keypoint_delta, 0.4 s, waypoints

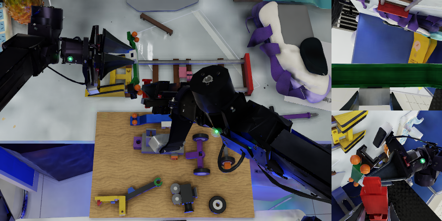R -23 628 297, -70 50 51, -69 -65 -31, 20. L -73 684 404, 97 23 4, -9 22 97, 28. Camera 855, 1 93 37, 100 -1 0

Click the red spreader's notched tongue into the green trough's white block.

R526510569430402470469431466 L500500500502494473497506527
